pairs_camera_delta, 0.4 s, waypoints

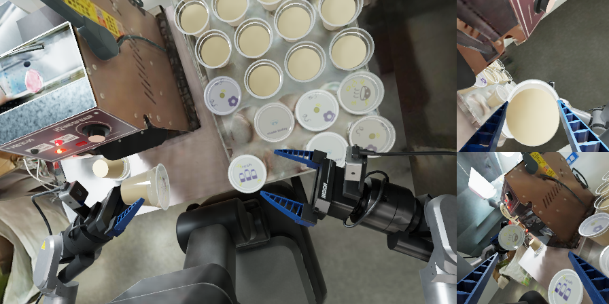R 88 41 489, -94 -29 18, 34 -71 61, 100. L -176 78 527, 73 -60 -34, 8 56 -82, 70. Camera 719, -20 6 -98

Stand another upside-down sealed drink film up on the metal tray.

R: position x=-66 y=+24 z=-6 rotation rx=-2.7 ry=-18.5 rz=-4.5 grip=+1 | L: position x=+72 y=-18 z=-42 rotation rx=+0.9 ry=+12.4 rz=-0.2 grip=-41
